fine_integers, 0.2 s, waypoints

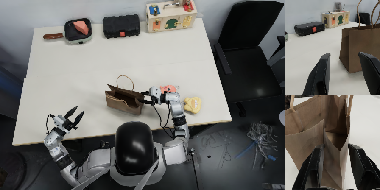R 294 -32 128, 22 95 -23, 97 -23 -2, 30. L 234 267 172, 76 -65 0, -65 -76 1, 36. Camera -38 -23 976, 38 -2 -93, -8 -100 -1
29428,-3193,12836,-15754,-12197,-12227,2987,23400,26710,17163,18113,-6621,18033,3582

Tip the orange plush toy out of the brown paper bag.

29231,-2605,12931,-15626,-12248,-12133,0,23412,26716,17162,18118,-6614,18034,3610
